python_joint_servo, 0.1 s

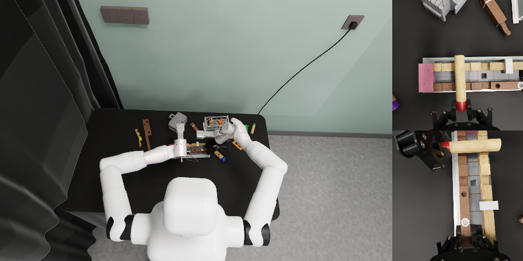R joints 85 26 -110 -56 45 9 59, 513 -80 63, -5 50 -87, 100 9 -1, 16. L joints -73 26 89 -95 -139 12 79, 469 58 91, 38 1 -93, 11 -99 3, 17. Camera -137 -11 1309, 53 0 -85, 3 -100 3
right.servo_j([1.489, 0.446, -1.922, -0.978, 0.790, 0.157, 1.034])
right.gripper.move(0.016)
left.servo_j([-1.280, 0.447, 1.545, -1.657, -2.421, 0.210, 1.384])
left.gripper.move(0.017)

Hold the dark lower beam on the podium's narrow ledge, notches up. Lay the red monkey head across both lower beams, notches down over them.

right.gripper.move(0.015)
left.servo_j([-1.300, 0.412, 1.580, -1.622, -2.434, 0.198, 1.373])
left.gripper.move(0.000)
